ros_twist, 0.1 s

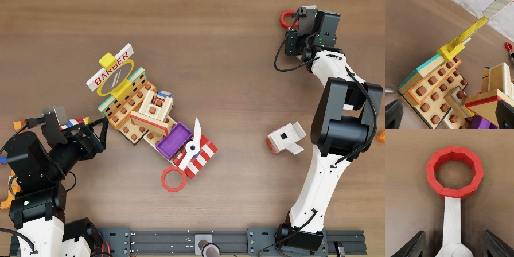R 593 -324 27, 71 6 -70, 8 -100 0, 50. L 265 225 170, 81 -36 -46, -4 -82 57, 79. Camera 32 -2 896, 29 -1 -96, 0 -100 1

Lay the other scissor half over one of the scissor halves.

right_twist: {linear: {x: 0.019, y: -0.002, z: -0.024}, angular: {x: 0.00, y: 0.00, z: 0.00}}
right_gripper: {position: 0.051}
left_twist: {linear: {x: 0.000, y: 0.000, z: 0.000}, angular: {x: 0.00, y: 0.00, z: 0.00}}
left_gripper: {position: 0.080}
